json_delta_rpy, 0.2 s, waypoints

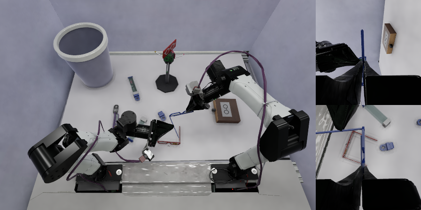R 231 -91 196, -22 81 -54, 96 27 1, 3. L 155 -16 172, -15 -98 -9, 1 9 -100, 3. Camera -112 42 851, 49 0 -87, -1 -100 0

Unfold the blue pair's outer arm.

{"right": {"position": {"x": 0.5, "y": -1.8, "z": -0.3}, "rotation": {"roll": -0.7, "pitch": 0.1, "yaw": -0.3}, "grip": 0.00}, "left": {"position": {"x": -2.6, "y": 6.1, "z": -4.7}, "rotation": {"roll": 0.7, "pitch": -0.8, "yaw": -10.0}, "grip": 0.00}}
